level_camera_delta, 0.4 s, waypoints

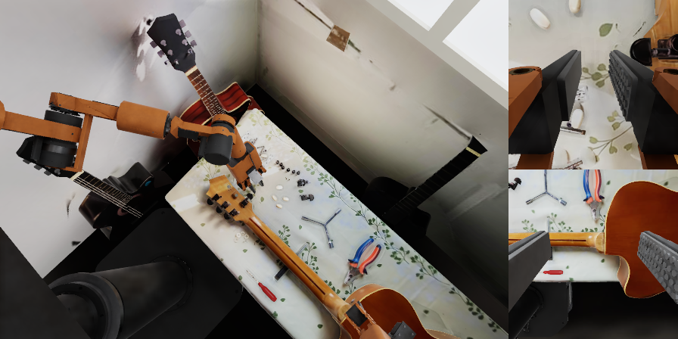R 230 668 -143, 16 97 19, 71 2 -71, 72. L 6 942 180, 22 95 -24, -74 1 -67, 23. Camera 979, 0 97 24, 100 0 0

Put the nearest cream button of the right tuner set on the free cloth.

R500500500500500500500 L481500534488517494499
